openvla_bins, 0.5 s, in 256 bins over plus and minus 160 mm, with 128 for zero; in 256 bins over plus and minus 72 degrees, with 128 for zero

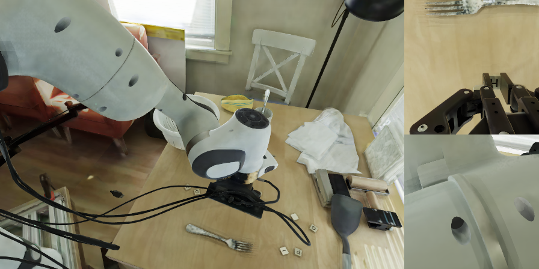R 101 212 652, 1 72 69, -92 -27 29, 17. Camera 683, -1 -72 -70

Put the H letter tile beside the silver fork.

131 167 147 128 129 129 1
